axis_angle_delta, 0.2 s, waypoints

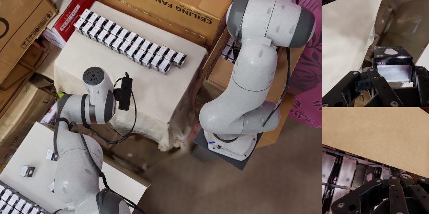R 90 -617 -14, 24 47 -85, 88 26 39, 0. L 449 -151 74, -3 6 -100, -43 90 6, 44. Camera 124 -16 1362, 11 -18 -98, -86 -51 0

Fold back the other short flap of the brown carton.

right position: 0.0 0.8 2.1; rotation: 0.28 0.85 0.46 0.3
left position: 0.3 -3.1 0.6; rotation: 0.27 -0.07 -0.96 2.0; gripper: 4.4
